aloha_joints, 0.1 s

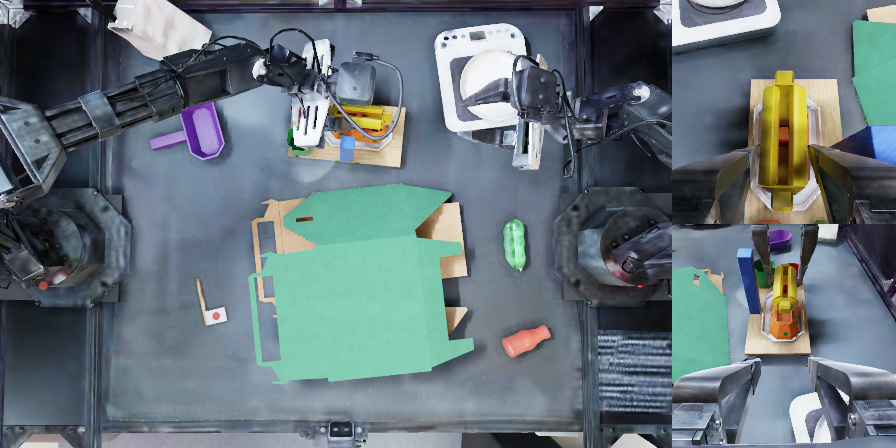R joints -60 -18 55 -103 -44 70, 191 -187 138, 9 82 -57, 99 -11 0, 37. L joints 33 20 8 -35 38 61, 212 -13 90, -6 -58 -81, -99 11 0, 35. Camera 2 4 852, 4 1 -100, 0 -100 -1
[0.577, 0.346, 0.135, -0.617, 0.659, 1.067, 0.56, -1.047, -0.321, 0.964, -1.791, -0.760, 1.227, 0.59]

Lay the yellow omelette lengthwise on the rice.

[0.564, 0.344, 0.154, -0.614, 0.617, 1.077, 0.39, -1.047, -0.321, 0.964, -1.791, -0.760, 1.227, 0.59]
